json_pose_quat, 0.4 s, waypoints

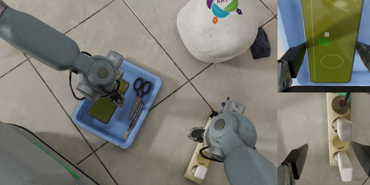R 323 -317 130, -1 1 -100, 15 -99 -1, 70. L 278 13 54, 0 0 -100, 11 -99 0, 73. Camera 157 -194 1102, 18 13 -98, 57 -82 0
{"right": {"position": [0.323, -0.317, 0.130], "rotation": [0.003, -0.997, -0.077, 0.003], "gripper": 0.070}, "left": {"position": [0.278, 0.013, 0.054], "rotation": [0.001, -0.998, -0.056, 0.001], "gripper": 0.073}}

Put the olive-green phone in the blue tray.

{"right": {"position": [0.330, -0.334, 0.135], "rotation": [-0.002, -0.997, -0.077, -0.001], "gripper": 0.075}, "left": {"position": [0.273, -0.008, 0.054], "rotation": [0.001, -0.998, -0.065, 0.001], "gripper": 0.032}}
